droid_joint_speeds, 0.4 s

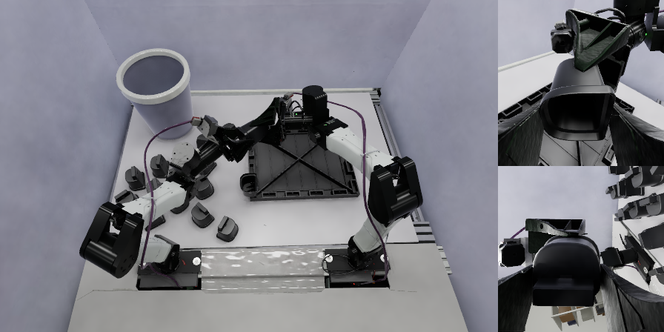R joints 24 98 75 3 -55 80, 334 20 288, 15 96 -22, -15 -20 -97, 62. L joints -27 74 33 54 25 -21, 316 53 289, 59 -78 20, -80 -54 26, 61. Camera -169 45 960, 49 0 -87, -2 -100 -1

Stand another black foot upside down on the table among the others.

[-0.10, 0.05, 0.12, -0.29, -0.04, -0.31, 0.75, 0.08, -0.18, -0.11, -0.23, 0.08, -0.03, 0.01]
